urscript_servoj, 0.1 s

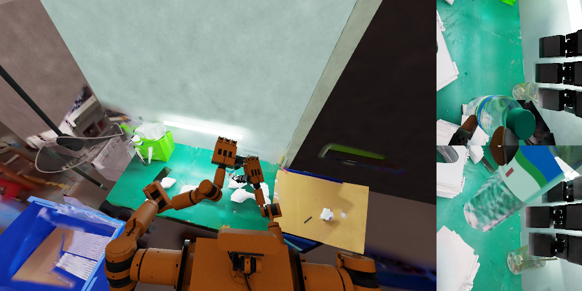R joints 112 -109 -90 -65 -37 -29 52, 570 20 220, 3 70 -72, -93 28 23, 42, tips -130 -50 135, -161 -116 131, -113 -124 127, -92 -151 115. L joints -144 -90 -30 102 31 -75 132, 576 45 317, -1 4 -100, 77 64 2, 56, tips -131 57 131, -150 122 128, -124 147 128, -100 173 116. Camera -74 73 1258, 63 4 -78, 8 -100 1
servoj([1.9575, -1.8980, -1.5646, -1.1360, -0.6460, -0.5011, 0.9148]) # right
rq_move(162) # right
set_thumb([-0.130, -0.050, 0.135]) # right
set_index([-0.161, -0.116, 0.131]) # right
set_middle([-0.113, -0.124, 0.127]) # right
set_ring([-0.092, -0.151, 0.115]) # right
servoj([-2.5175, -1.5778, -0.5229, 1.7778, 0.5453, -1.3087, 2.3042]) # left
rq_move(137) # left
set_thumb([-0.131, 0.057, 0.131]) # left
set_index([-0.150, 0.122, 0.128]) # left
set_middle([-0.124, 0.147, 0.128]) # left
set_ring([-0.100, 0.173, 0.116]) # left

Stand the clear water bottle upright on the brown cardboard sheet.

servoj([1.9575, -1.8977, -1.5680, -1.1374, -0.6439, -0.5012, 0.9226]) # right
rq_move(164) # right
rq_move(140) # left
set_ring([-0.099, 0.172, 0.116]) # left
